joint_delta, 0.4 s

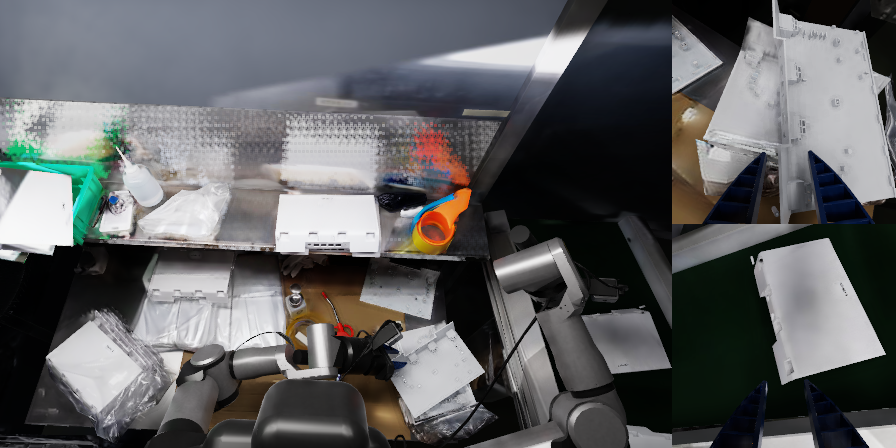R joints -98 -96 73 -89 -70 109 16, 359 -578 380, 2 -65 -76, -99 9 -11, 31. L joints -52 14 -58 -103 -137 -59 -119, 283 -233 116, 12 -75 -65, -82 -44 36, 35. Camera 42 -45 1269, 49 0 -87, 4 -100 2

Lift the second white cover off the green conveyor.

R515477504457491471498499 L496513510473508478491501
